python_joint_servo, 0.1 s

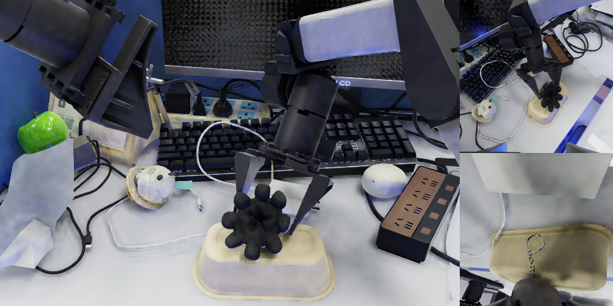R joints -20 132 108 -83 -30 44, 236 -21 85, -48 28 -83, -30 -94 -15, 73. L joints 6 52 67 -53 0 0, 158 127 266, 51 -59 -63, -76 -66 0, 74. Camera -344 -25 541, 84 7 -53, 9 -100 0
right.servo_j([-0.343, 2.308, 1.890, -1.442, -0.530, 0.768])
right.gripper.move(0.073)
left.servo_j([0.110, 0.912, 1.169, -0.933, -0.001, -0.005])
left.gripper.move(0.074)

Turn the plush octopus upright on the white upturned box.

right.servo_j([-0.335, 2.312, 1.888, -1.416, -0.513, 0.762])
